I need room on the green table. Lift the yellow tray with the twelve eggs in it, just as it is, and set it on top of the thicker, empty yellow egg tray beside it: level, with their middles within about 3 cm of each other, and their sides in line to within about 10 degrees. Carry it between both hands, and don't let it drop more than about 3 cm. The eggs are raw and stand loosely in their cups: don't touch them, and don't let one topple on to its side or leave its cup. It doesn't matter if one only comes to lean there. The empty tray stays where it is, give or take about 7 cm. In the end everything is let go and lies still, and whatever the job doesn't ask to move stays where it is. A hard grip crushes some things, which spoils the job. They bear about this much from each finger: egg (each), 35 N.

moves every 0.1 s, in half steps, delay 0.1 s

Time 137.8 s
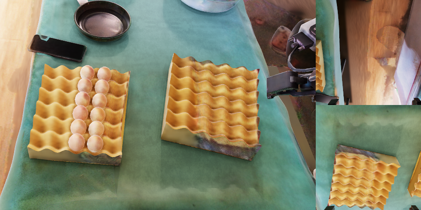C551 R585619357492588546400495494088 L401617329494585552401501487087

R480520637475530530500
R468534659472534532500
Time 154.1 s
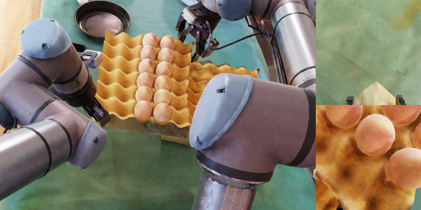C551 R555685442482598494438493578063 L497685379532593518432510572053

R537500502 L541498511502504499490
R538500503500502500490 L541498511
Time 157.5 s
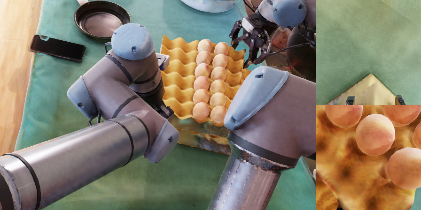C551 R598690447482598495443493582063 L536690388533593516437510577052

R540502502500502500490 L541502511
R541502504 L544502511502504499490
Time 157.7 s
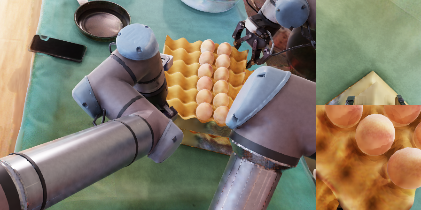C551 R600690448482598495443493582063 L538690389533593516437510577052

R537502502 L540500509
R535502503 L539500511
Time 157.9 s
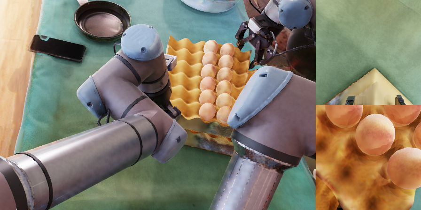C551 R603690448482598496443493582063 L541691389533593516437510577052

R532502503 L537500509
R530502502 L535500509
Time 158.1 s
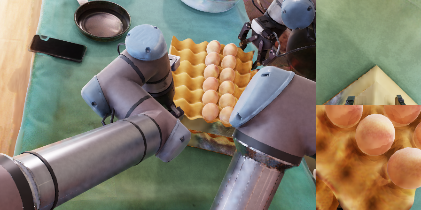C551 R605691448482598496444493582063 L543691390533593515438509578052

R527502502 L532500508
R524502502498502501490 L529500508
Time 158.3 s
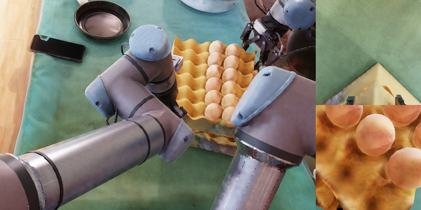C551 R607691449482598496444493582063 L545692390533593515438509578052

R523502500 L526500508
R518502501 L523500507
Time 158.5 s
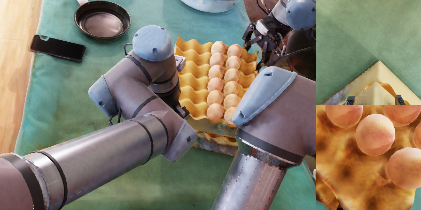C551 R609691449482598496444493583063 L546692391533593515438509578052

R517504499 L522502506
R514504502 L519502505
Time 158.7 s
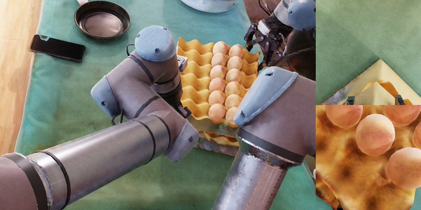C551 R611692449482598496444493583063 L548692391533593515438509578051

R513506500 L519502505
R510504500 L516502505
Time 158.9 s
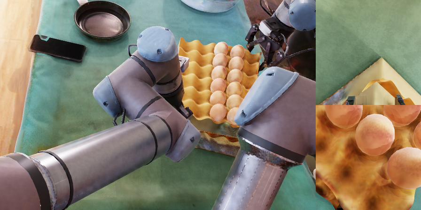C551 R611692449482598496445493583063 L548693391533593515438509578051

R510504500 L516502505500502497490
R507504499 L514502505
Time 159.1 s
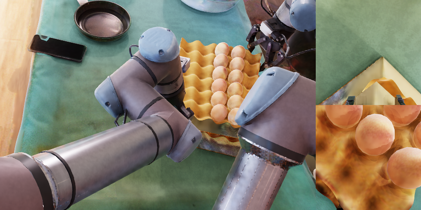C551 R612693449482598496445494583063 L549693391533593515438509578051

R506504501 L512502503
R504504499 L512502503
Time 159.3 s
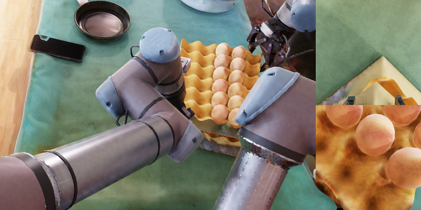C551 R613693449482598495445494583063 L550694392534593515438510578051

R503504500 L511502504
R503504500 L511500504
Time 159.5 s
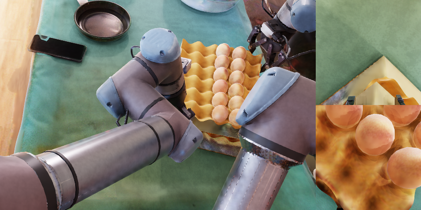C551 R613694449482598495445494583063 L550694392534593515439510578051

R503504500 L510500503
L510498503
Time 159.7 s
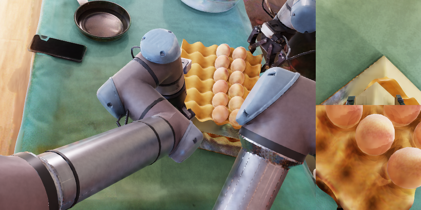C551 R614694449482598496445493583063 L550695392534593515439510578051

R502502499 L510498503
R502502499 L508500504
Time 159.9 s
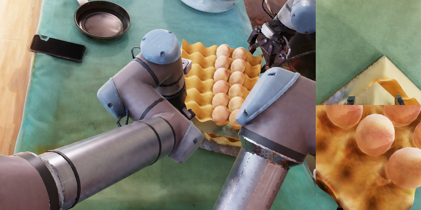C551 R614694449482598495445494583063 L551695392534593514439510578051

R502504499 L507500502
R500504497 L507502502
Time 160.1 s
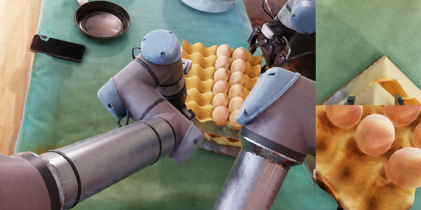C551 R614695450482598496445493583063 L551695392534593515439510578051

R500506497 L507502502
R499506498 L507502502
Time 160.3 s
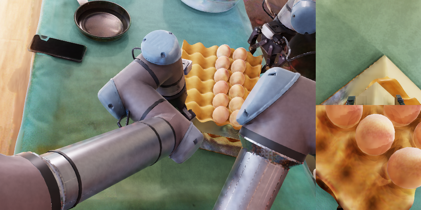C551 R614695450482598496445493583063 L551696392534593515439510578051

R499504498 L506502501
R498504497 L504500502
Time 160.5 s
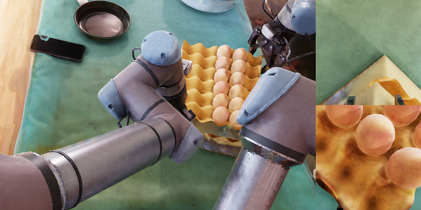C551 R615695450482598496445493583063 L551696392534593515439510578051

R498504497 L504502502
R498502497 L503502500
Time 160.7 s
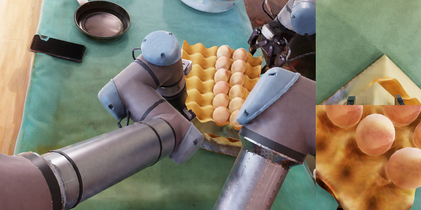C551 R615696450482598496445493583063 L551696392534593515439510578051

R496502498
R495500496
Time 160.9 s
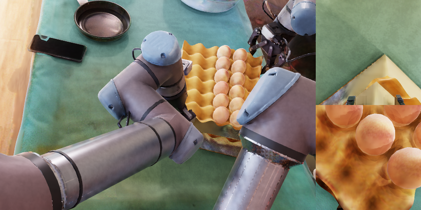C551 R615696450482598496445493583062 L551696392534593515439510578051

R495500496
R495498496
R495498496
R495498496
R495498496
R495498496500500500526 L503500500500500500537
R495498496500500500526 L503500500500500500537
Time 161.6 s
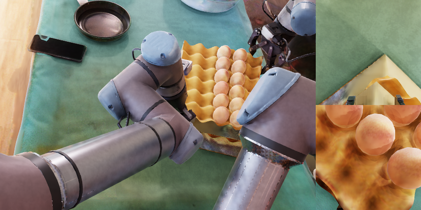C551 R615696450482598496445493583062 L551696392534593515439510578051

R496498498500500500526 L503500500500500500537
R496498498500500500526 L502502499500500500537
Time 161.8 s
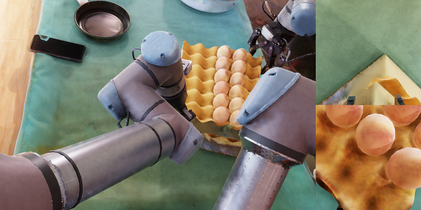C551 R615696450482598496445493583062 L551696392534593515439510578051

R497492500498500501526 L500496497500500500536
R505484504500500500512 L496488495500500500520
